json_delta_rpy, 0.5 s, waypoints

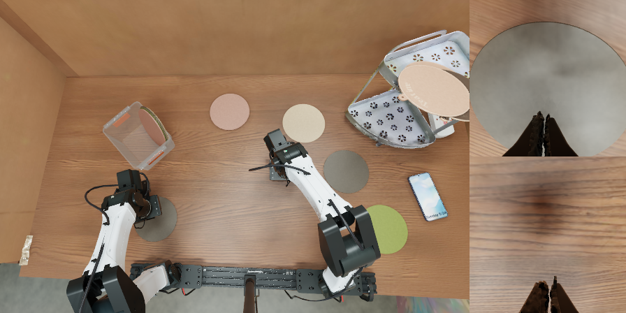R 339 -122 56, 5 -9 -99, 0 -100 9, 4. L 200 339 55, -4 11 -99, 33 -94 -12, 3. Camera 152 -10 945, 27 7 -96, 3 -100 -6

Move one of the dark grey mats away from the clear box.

{"right": {"position": {"x": -24.5, "y": 78.7, "z": 11.7}, "rotation": {"roll": 4.7, "pitch": -3.1, "yaw": 1.0}, "grip": 0.14}, "left": {"position": {"x": -5.2, "y": 15.6, "z": 6.9}, "rotation": {"roll": -3.1, "pitch": -1.7, "yaw": -1.8}, "grip": 0.02}}
